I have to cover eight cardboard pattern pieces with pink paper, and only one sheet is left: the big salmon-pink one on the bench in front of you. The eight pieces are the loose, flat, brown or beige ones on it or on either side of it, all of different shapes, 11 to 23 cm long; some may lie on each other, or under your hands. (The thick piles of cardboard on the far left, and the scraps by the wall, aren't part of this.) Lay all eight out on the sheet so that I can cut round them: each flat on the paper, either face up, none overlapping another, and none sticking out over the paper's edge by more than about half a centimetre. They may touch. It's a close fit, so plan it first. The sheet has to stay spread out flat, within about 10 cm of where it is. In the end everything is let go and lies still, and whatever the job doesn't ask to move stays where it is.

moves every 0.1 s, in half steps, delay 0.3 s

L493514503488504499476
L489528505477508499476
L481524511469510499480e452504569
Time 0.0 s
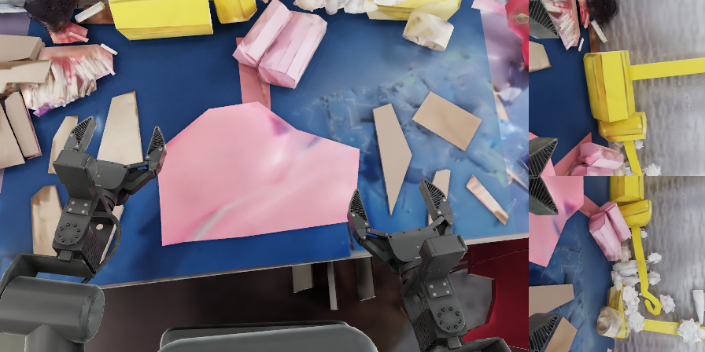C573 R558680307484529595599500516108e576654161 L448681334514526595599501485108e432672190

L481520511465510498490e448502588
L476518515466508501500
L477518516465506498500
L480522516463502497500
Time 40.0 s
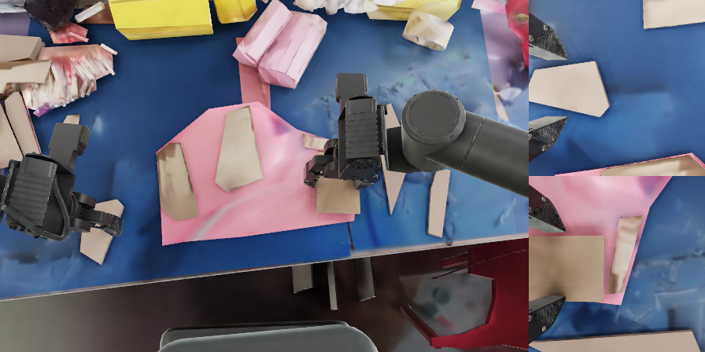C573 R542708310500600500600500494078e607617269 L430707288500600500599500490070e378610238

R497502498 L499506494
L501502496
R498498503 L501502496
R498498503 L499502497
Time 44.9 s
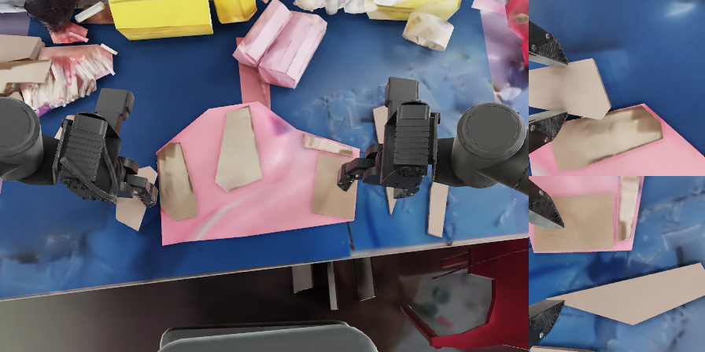C573 R558703306500600500599500485086e619612258 L447704302500600499600500491057e388612257

R555498493501504498500 L550496551502496501490
R555500493 L553496550
R556500492 L552496549500496500490
R553500492 L550498548
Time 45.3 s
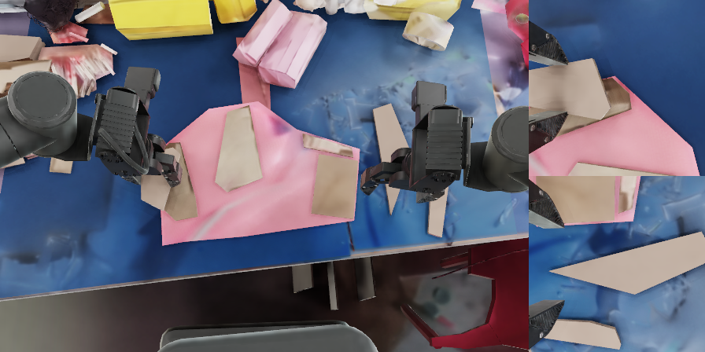C573 R568703304500600499599500484086e624610252 L458704311500600499600500493057e397613266

R548500493 L543498543
R534500496 L532496531503498499490
R533502498 L526498527
R531504497 L523502523500496500490
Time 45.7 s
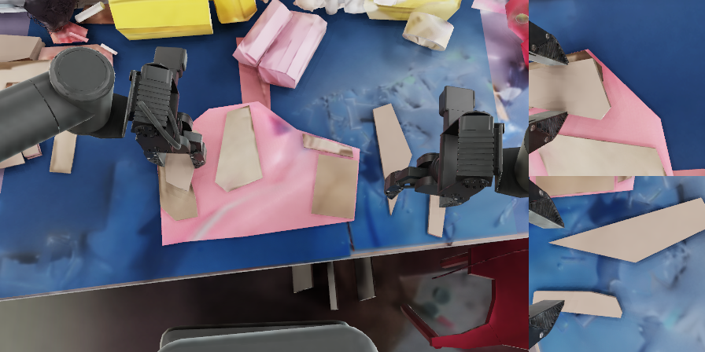C573 R578703302500600499599500483086e627608246 L468705320500600499600500495057e407614274

R528504497500504500500 L519502518
R518504498 L512502511
R516504498 L507504507500498500490
R514504497 L508504506500496500490
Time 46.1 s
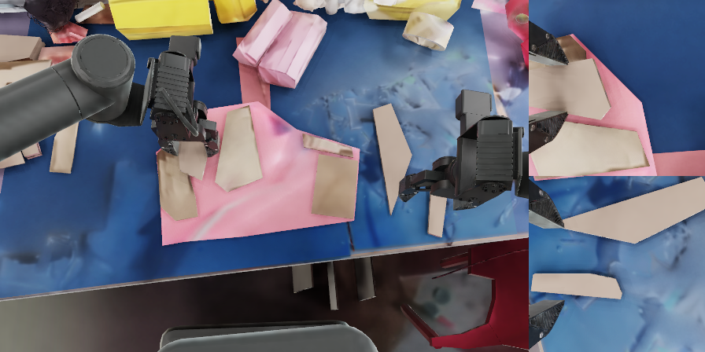C573 R584704301500600500598500483086e629608243 L473705325500600500600500497057e413615278

R513506499 L510504507
R513508499 L508506506500496500490
R511510498500502500500 L507508504
R511510498 L505510503
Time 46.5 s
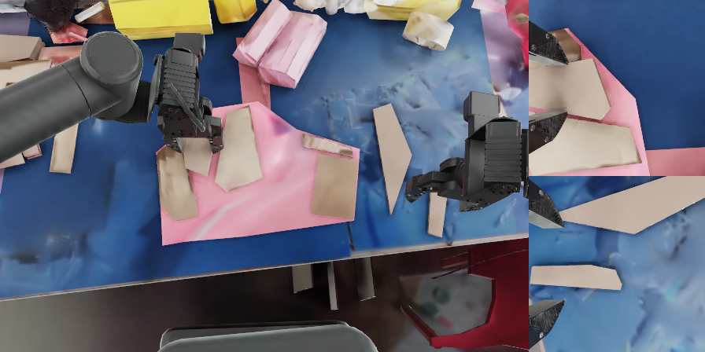C573 R587704300500600500598500482086e629607241 L475706327500600500600500499057e415615279

R508512498 L505510503500498500490
R506508499 L502506501
R503504499
hold
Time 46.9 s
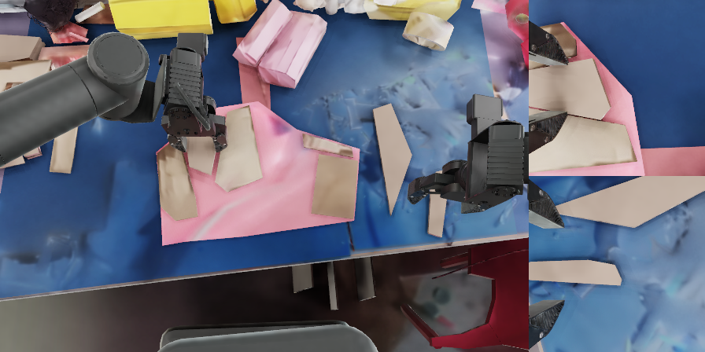C573 R589706300500600500598500481086e630608241 L476707328500600500600500501057e417616280

hold
R503506502500502500460 L500504500
R503512502500502500460 L500508500
R503516499501502498463 L500512500
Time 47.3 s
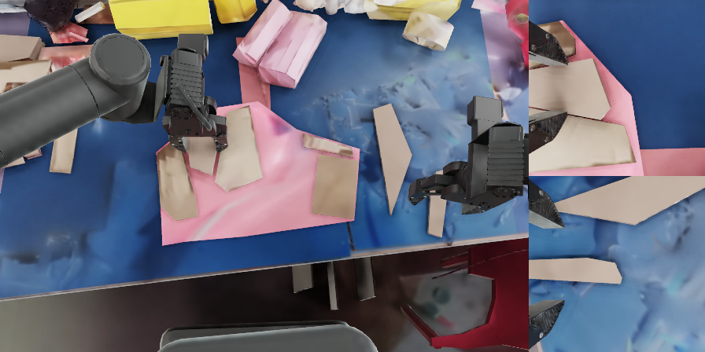C573 R589707300500600500598500481086e630608241 L476708328500600500600500501057e418617280

R503516499500500500481 L500512500
R499512497500500500493 L500510500
R502504501 L500504500
R500500500
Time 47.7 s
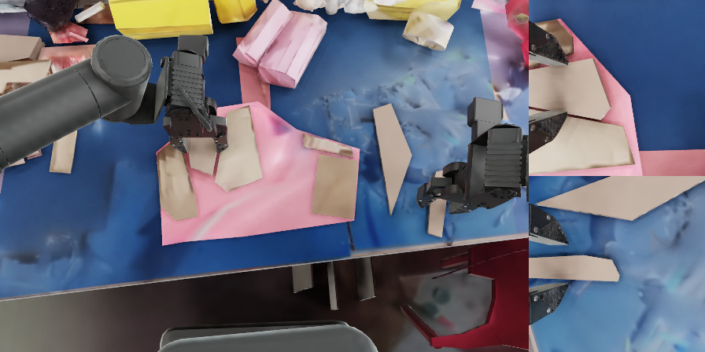C573 R590709300500600500598500480047e630608241 L476709328500600500600500501057e418617280

hold
hold
R498500499500500500477 L501500498498500499514
R497500501500500500477 L501500498499500497510
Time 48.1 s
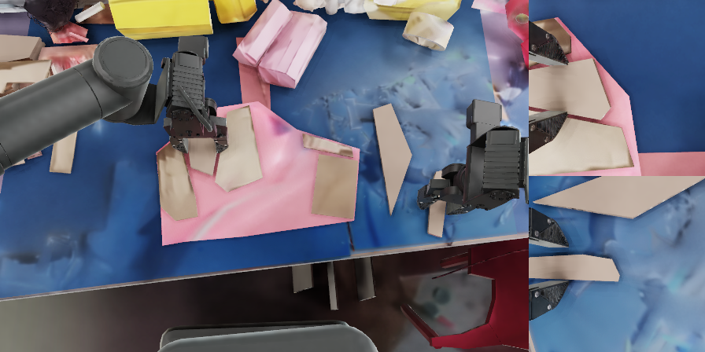C573 R590710300500600500598500480043e630609241 L476710329499600500600501502057e418618280

R500500500500500500482 L500500500501500498507
R500500500500500500493
R500500500500500500493
R500500500500500500493
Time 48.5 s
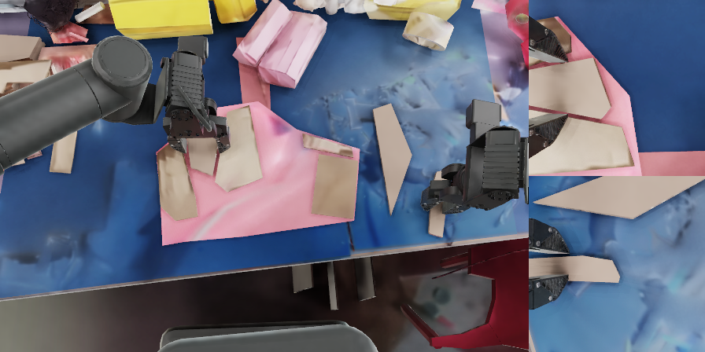C573 R590710300500600500598500480027e630609241 L476710328500600500600500501065e418618280

R500482500 L500484500
R500464500 L500468500
R474462507 L477460506
R450472510 L450462510
R434482509501496503490 L433472511
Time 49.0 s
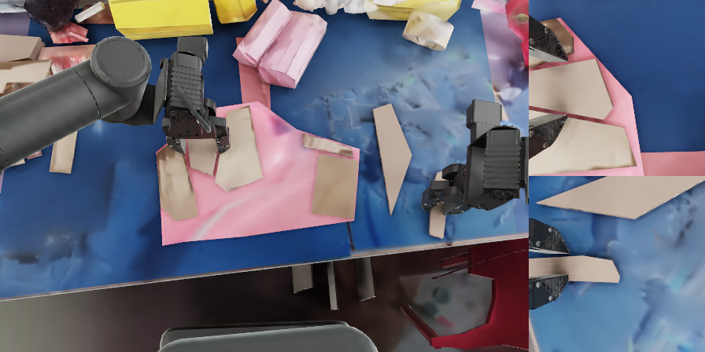C573 R590708299500600499598500480027e629608241 L476709328500600500600500501066e417617279

R435486507 L436478510
R437490508 L434484509
R435492507500496500490 L429488513
R432496508 L429490513
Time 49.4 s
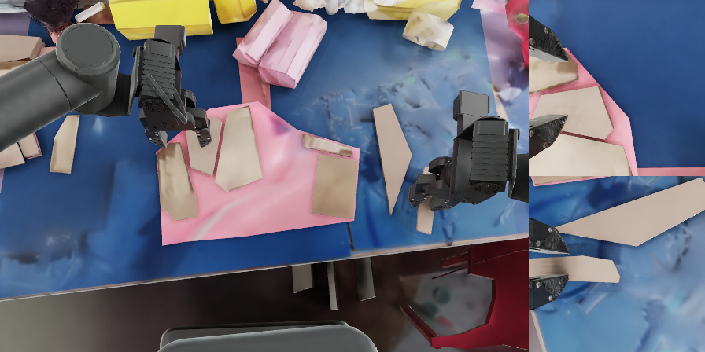C573 R581703300500600499598500480027e628608244 L467703329500600500600500501066e411614277

R432496508 L429492513500500500500
R433498506500496500504 L427496512e481504485
R435498504 L426496511e483506486
R433498503500498500490e472522534 L430500508
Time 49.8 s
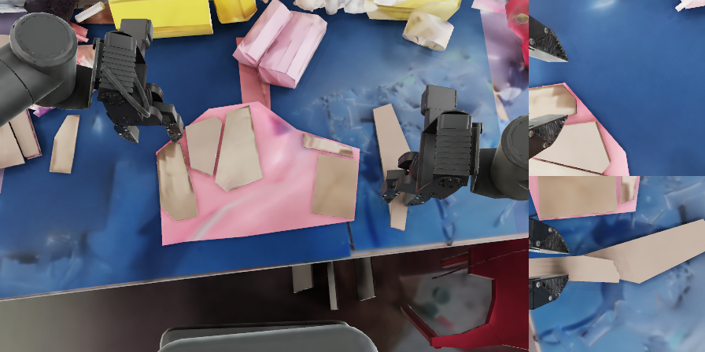C573 R568702302500600499598500481027e625610250 L454701330501600500600499501066e406612274

R435498504e469522535 L431500509
R430500504501496503490 L430498508500500500500
R432502505 L428496510
R433502506500498500504 L427496512
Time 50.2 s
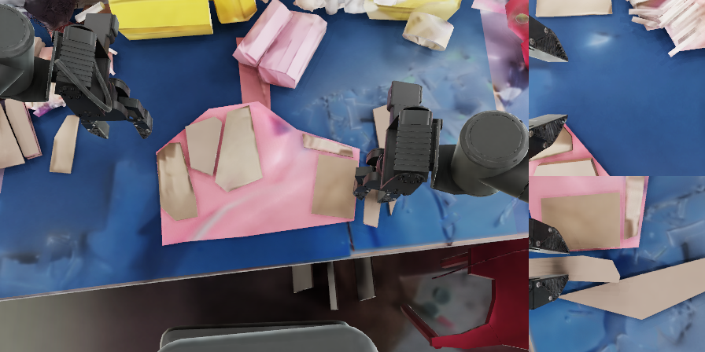C573 R555702303500600500598500482027e619613258 L440701332501600500600499500066e402612272

R436502506500498500490 L428498510
R438502507500498500493 L431498509
R445502507500498500493 L438498509502500501500
R459502504500498500493 L458496508
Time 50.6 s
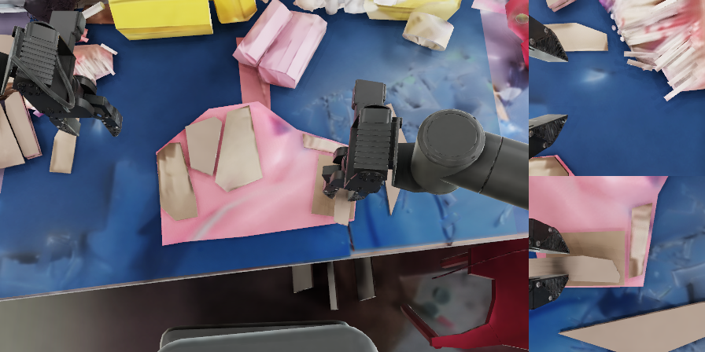C573 R542702304500600500599500484027e612616265 L426701333501600500600499500066e401611271

R469504503 L469498506
R471506504e474492521 L471500504
R476506503e477488521 L475500505
R487504506 L485500504
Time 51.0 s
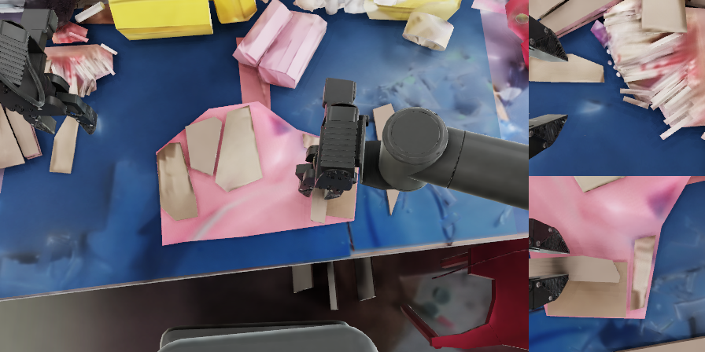C573 R532703305500600500599500486027e606617270 L415702335500600500600500499066e401610271

R492504504 L488500504e506482506
R491506503500498500490 L489502502e506480506
R489506502 L483502503
R492508502 L487504501499502502500
